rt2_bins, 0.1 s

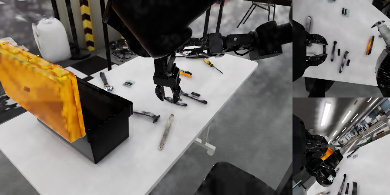R 363 -56 215, 77 63 -9, -45 43 -78, 14. L 332 55 53, 9 -34 -94, -95 -30 2, 38. Camera -36 663 544, 51 -65 -57, -79 -62 0

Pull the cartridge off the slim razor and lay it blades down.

0 128 128 128 128 128 128 255 127 129 121 129 128 128 255
